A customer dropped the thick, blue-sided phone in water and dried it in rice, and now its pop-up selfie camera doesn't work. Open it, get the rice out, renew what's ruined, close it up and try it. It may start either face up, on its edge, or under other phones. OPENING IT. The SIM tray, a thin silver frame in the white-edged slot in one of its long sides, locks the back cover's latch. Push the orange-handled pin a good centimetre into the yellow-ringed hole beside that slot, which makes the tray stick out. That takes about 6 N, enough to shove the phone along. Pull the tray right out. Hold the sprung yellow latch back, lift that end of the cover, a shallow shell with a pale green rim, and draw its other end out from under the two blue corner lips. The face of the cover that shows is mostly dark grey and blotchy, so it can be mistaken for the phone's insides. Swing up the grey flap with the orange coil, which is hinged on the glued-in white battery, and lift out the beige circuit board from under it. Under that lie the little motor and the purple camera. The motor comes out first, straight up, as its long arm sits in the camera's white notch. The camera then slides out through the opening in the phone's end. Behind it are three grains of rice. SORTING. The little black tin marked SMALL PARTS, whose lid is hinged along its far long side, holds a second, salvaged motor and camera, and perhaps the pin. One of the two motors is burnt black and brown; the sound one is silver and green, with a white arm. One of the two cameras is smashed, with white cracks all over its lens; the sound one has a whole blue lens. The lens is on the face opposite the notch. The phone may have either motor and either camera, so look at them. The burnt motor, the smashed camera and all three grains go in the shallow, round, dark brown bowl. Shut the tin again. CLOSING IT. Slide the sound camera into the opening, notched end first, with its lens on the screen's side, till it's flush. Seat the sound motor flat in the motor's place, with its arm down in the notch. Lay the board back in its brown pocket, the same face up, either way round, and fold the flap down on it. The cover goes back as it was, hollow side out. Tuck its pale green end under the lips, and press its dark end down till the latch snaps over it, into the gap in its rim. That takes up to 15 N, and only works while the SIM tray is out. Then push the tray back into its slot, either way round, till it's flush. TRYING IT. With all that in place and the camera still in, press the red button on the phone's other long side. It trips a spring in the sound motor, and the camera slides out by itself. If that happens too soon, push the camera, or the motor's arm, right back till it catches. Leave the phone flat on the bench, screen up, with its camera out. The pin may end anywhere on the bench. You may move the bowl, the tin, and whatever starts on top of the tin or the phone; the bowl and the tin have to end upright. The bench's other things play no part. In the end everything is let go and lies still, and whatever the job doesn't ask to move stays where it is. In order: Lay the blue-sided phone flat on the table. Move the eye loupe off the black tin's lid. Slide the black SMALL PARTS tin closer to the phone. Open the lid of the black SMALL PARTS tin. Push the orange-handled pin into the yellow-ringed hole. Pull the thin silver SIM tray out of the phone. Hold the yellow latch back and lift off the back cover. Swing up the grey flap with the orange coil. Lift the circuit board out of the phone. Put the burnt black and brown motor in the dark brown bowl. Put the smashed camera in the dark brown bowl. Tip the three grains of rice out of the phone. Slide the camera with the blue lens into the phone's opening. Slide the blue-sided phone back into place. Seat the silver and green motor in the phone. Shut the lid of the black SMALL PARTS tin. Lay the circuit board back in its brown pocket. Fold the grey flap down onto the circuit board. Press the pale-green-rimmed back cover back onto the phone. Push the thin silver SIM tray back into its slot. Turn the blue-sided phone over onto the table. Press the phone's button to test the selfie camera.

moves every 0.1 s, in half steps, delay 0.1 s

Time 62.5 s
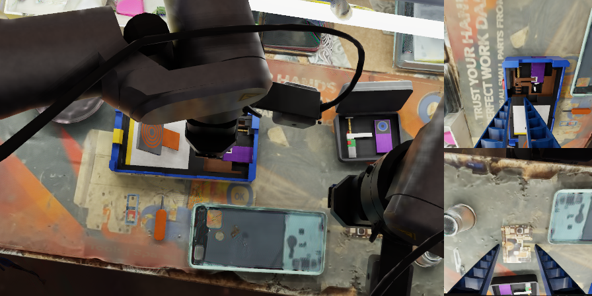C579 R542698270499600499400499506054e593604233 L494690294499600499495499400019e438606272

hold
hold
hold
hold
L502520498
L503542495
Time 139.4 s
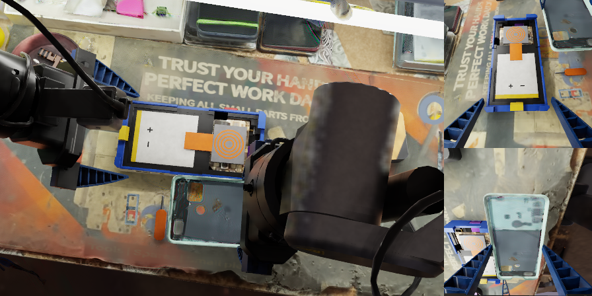C579 R502685269480598500492499400076e579607247 L469695291567574493490499400100e382619251

R420508602502504512490 L499506504500498500475
R422532602500504512490 L499504504500498500475
R454528557499502506490 L498504502500498502485
R486512516 L498504502500498502488
L498504502500500500488
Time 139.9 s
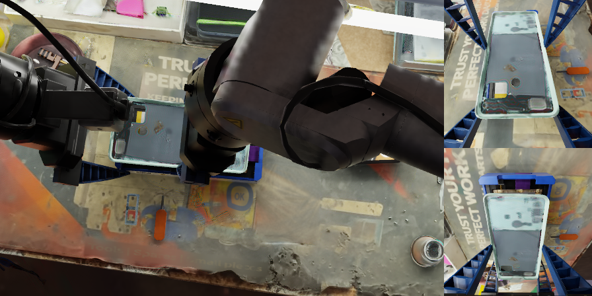C579 R486687290472596502491499400076e564613256 L469696291567574493491499400088e382620251

L496504503500500500488
L496504501
L498504500
L498504500
L498502500
L498502500
L498504500
L498504500
L498502500
L498502500
L498504500
L498504500
R502512500 L498502500
R506524501502500498490 L498502500
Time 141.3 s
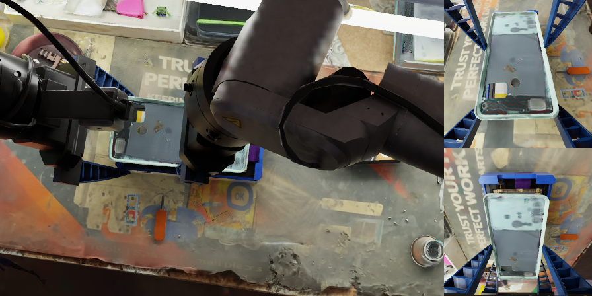C579 R486687290472596502491499400076e564613256 L469696291567574493491499400088e382620251

R506524499 L498504500
R505518495 L498504500
R512508496 L498502500
R520504495 L498502500
R516500498 L498504500
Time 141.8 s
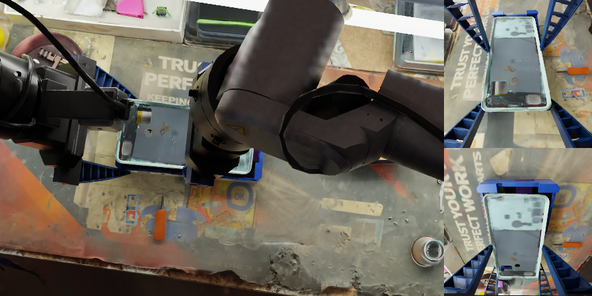C579 R488690290473596503491500400076e565614256 L469696291567574493491499400088e382620251

R506496499498500498490 L496504501
R504500499495500497490 L496502501
R502502500495500495490 L498502500
R502504500499500494490 L498504500
R502506500503500493490 L498504500
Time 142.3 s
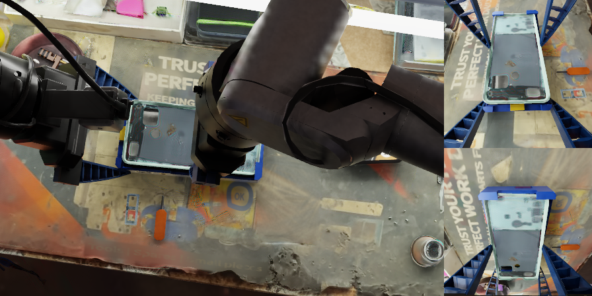C579 R489691290476597500491498400076e564614256 L469696291567574493491499400088e382620251

R502508500503498493490 L496504501
R500508498 L496502501
R500506500 L498502500
hold
Re496490499 L498502500
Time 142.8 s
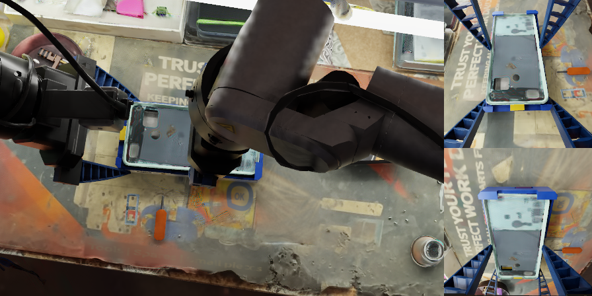C579 R489692290479598502491500400076e563614257 L469696291567574493491499400088e382620251

Re496490499
hold
hold
hold
hold
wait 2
